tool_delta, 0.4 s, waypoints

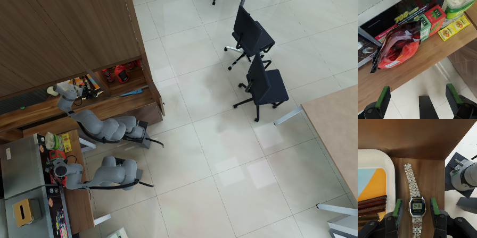R -756 1652 752, 50 84 22, 43 -2 -90, 50. L -965 1731 105, -46 88 10, 21 0 98, 91. Camera 2121, 0 95 30, 100 0 0

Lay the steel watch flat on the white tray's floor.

R483499527503498499501
